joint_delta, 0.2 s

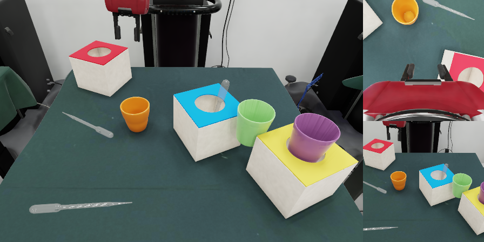R joints -49 -54 10 134 -14 0 87, 435 -143 200, 22 -5 -97, -24 -97 -1, 41. Camera 1070 -35 458, -75 5 -66, 4 100 2

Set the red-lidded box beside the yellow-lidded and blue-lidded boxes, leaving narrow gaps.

R478563444450517557496501
